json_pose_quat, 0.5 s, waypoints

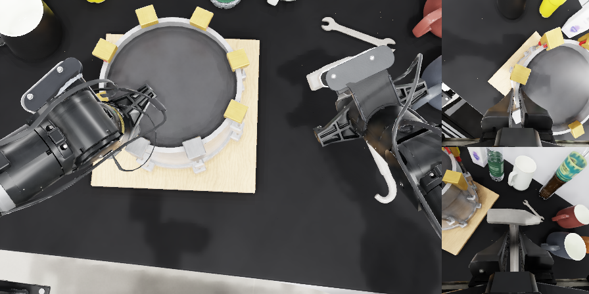R 342 -184 142, 59 17 -79, 49 -85 18, 16. L 268 130 137, 26 6 -96, 71 -69 15, 9. Camera 101 -26 800, 22 2 -97, 8 -100 0
{"right": {"position": [0.342, -0.184, 0.142], "rotation": [0.003, 0.905, 0.272, 0.326], "gripper": 0.016}, "left": {"position": [0.268, 0.130, 0.137], "rotation": [0.024, 0.910, 0.393, 0.132], "gripper": 0.009}}

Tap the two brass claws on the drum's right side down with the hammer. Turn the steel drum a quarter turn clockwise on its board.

{"right": {"position": [0.363, -0.222, 0.102], "rotation": [0.009, 0.981, -0.021, 0.190], "gripper": 0.000}, "left": {"rotation": [0.024, 0.910, 0.392, 0.132], "gripper": 0.000}}
